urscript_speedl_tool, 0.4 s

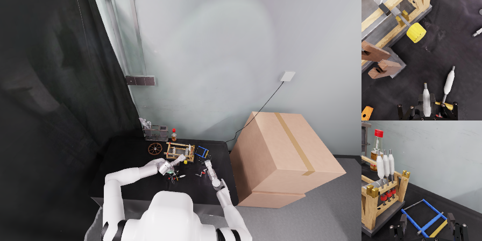R 237 1127 627, -24 12 96, 92 -30 27, 71. L -9 1169 507, 31 91 27, 66 0 -76, 12. Camera 1213, 2 73 69, 100 -3 0

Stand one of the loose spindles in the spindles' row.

speedl(in_tool([0.000, 0.000, 0.000, 0.00, 0.00, 0.00]), a=5) # right
rq_move(0) # right
speedl(in_tool([-0.065, -0.035, -0.027, -0.17, -0.01, 0.37]), a=5) # left
rq_move(255) # left
